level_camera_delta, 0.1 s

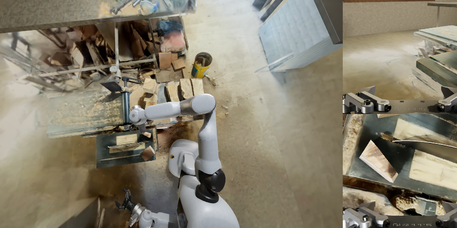R -280 809 11, -34 91 -22, -85 -40 -35, 102. L -432 870 -519, -88 29 38, 39 0 92, 102. Camera 968, 0 99 16, 100 0 0

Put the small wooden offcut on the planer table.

R502524462517465492500
